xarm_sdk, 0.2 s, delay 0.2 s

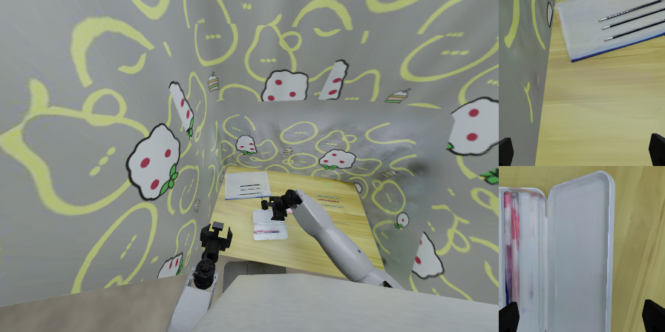R 403 -78 122, -1 36 -93, 100 3 0, 80. L 309 194 193, 80 -6 -59, -18 -97 -15, 89. Base. Camera 160 62 910, 58 -2 -82, -2 -100 1
right.set_servo_cartesian([403.2, -78.1, 122.4, 179.9, -21.3, 91.7])
right.set_gripper_position(759)
left.set_servo_cartesian([309.0, 194.2, 192.7, -165.4, -52.3, -22.1])
left.set_gripper_position(841)
base.move(0.0, 0.0, 0.0)

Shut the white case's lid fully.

right.set_servo_cartesian([403.4, -76.2, 117.7, 180.6, -21.4, 91.0])
right.set_gripper_position(764)
left.set_servo_cartesian([309.1, 194.3, 192.8, -165.5, -52.4, -22.0])
base.move(-0.1, -0.1, 0.0)
